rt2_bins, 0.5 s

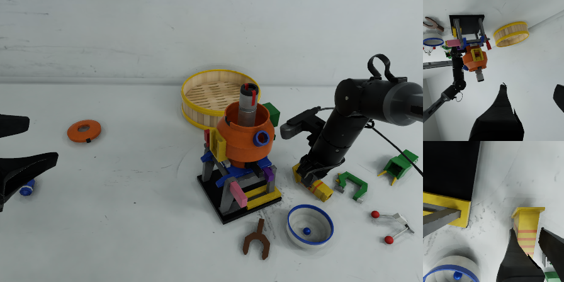R 441 -203 30, 11 9 -99, 61 -79 0, 35. L 283 233 264, 74 -58 -36, 67 70 25, 63. Camera 14 19 515, 74 -1 -67, 0 -100 1

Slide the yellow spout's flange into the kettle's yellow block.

0 128 128 128 128 128 128 163 128 128 128 128 128 128 95
